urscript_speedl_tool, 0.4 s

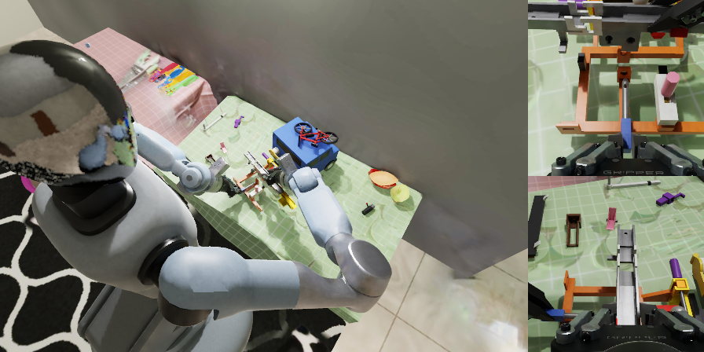R 6 1002 664, -42 70 58, 80 -2 60, 24. L -90 1068 626, 42 85 32, 60 0 -80, 10. Camera 1122, 0 84 55, 100 0 0

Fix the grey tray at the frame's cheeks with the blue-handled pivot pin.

speedl(in_tool([-0.016, -0.001, 0.022, 0.02, 0.00, -0.02]), a=5) # right
rq_move(255) # right
speedl(in_tool([0.000, 0.000, 0.000, 0.00, 0.00, 0.00]), a=5) # left
rq_move(255) # left
